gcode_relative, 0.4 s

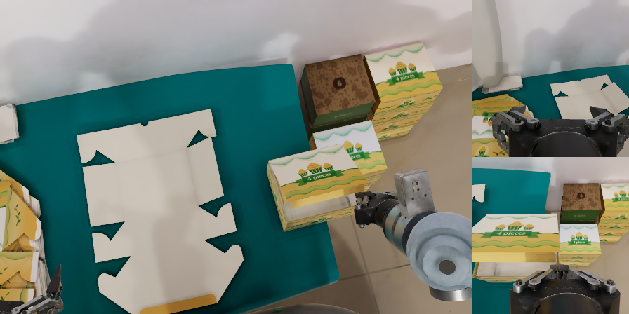R 322 -207 438, 50 7 -87, 4 -100 -5, 2. L 299 332 577, 79 -22 -57, -26 -97 0, 104. Camera 116 58 1401, 32 -7 -95, -21 -98 0

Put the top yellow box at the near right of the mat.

T1 G91 G1 X-21.7 Y34.2 Z-2.8 A-0.7 B0.4 C-0.9 S1.7
